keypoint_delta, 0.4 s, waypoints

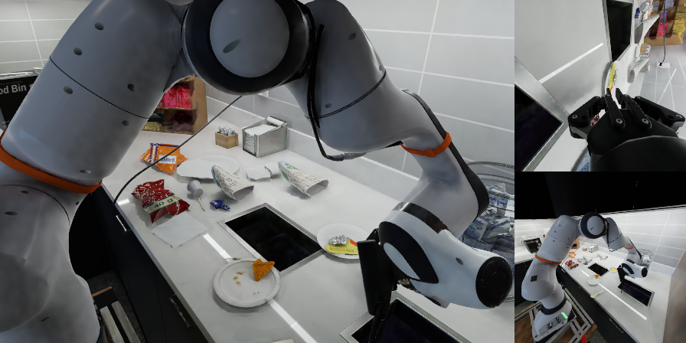R 254 521 616, -20 55 81, -12 -83 54, 19. Camera 574, 0 44 90, 100 0 0

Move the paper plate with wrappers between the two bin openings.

R502533516502499501500491504
